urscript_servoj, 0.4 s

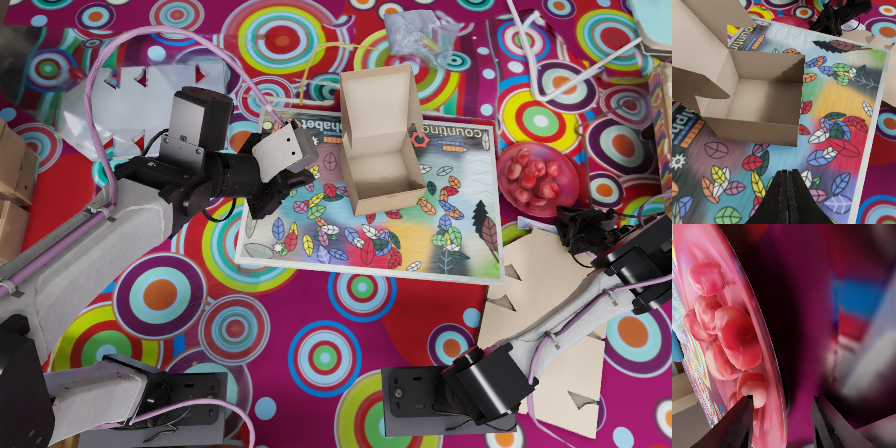R joints -59 175 119 -15 -51 26, 384 -612 24, 77 23 -60, -58 -13 -80, 30. L joints -20 82 49 -13 41 34, 298 -1 376, 25 -80 -54, -95 -31 1, 0. Camera 1 1 944, 37 -7 -93, -3 -100 7
servoj([-1.0216, 3.0538, 2.0699, -0.2646, -0.8914, 0.4527]) # right
rq_move(170) # right
servoj([-0.3558, 1.4296, 0.8560, -0.2327, 0.7233, 0.5929]) # left
rq_move(255) # left

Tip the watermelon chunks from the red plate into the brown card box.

servoj([-0.9882, 3.0445, 2.0627, -0.2371, -0.8884, 0.4553]) # right
